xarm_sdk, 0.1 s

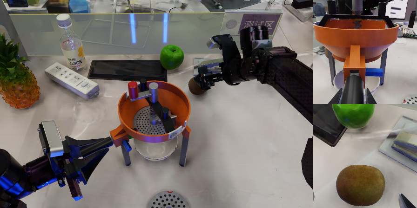R 620 -183 76, 55 46 -70, 45 -87 -22, 87. L 362 86 126, 47 -88 4, -88 -47 -1, 20. Camera 71 -26 604, 65 -1 -76, -1 -100 0
right.set_servo_cartesian([619.8, -183.2, 76.4, -162.9, -43.1, 15.7])
right.set_gripper_position(838)
left.set_servo_cartesian([362.3, 86.2, 126.5, -8.3, -87.9, 126.2])
left.set_gripper_position(197)

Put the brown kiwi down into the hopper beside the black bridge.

right.set_servo_cartesian([623.4, -171.6, 59.1, -162.9, -43.5, 13.3])
right.set_gripper_position(850)
left.set_gripper_position(0)
